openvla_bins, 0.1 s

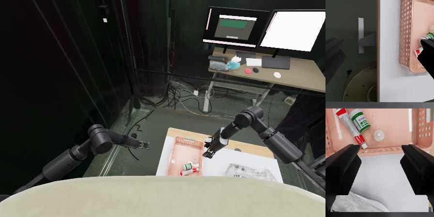R 249 244 816, -19 59 79, 34 -71 61, 46. L -114 227 819, 42 41 81, 90 -7 -43, 76. Base. Camera 988, -1 -66 -75

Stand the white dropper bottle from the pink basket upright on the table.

129 129 130 128 129 128 154 128 128 128 128 128 128 255 128 128 128
